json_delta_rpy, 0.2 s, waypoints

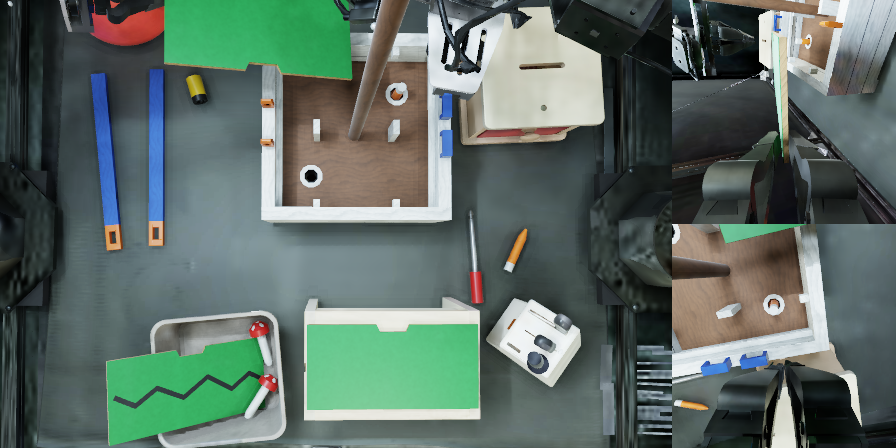R 203 -131 178, 1 0 -100, 98 -18 1, 0. L 257 159 198, 18 -92 -36, -8 35 -93, 5. Camera -2 3 701, 3 -3 -100, 0 -100 3

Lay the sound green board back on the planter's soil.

{"right": {"rotation": {"roll": 0.1, "pitch": 0.0, "yaw": 0.0}}, "left": {"position": {"x": -1.2, "y": -36.1, "z": -1.7}, "rotation": {"roll": -0.2, "pitch": -0.2, "yaw": -0.2}, "grip": 0.00}}
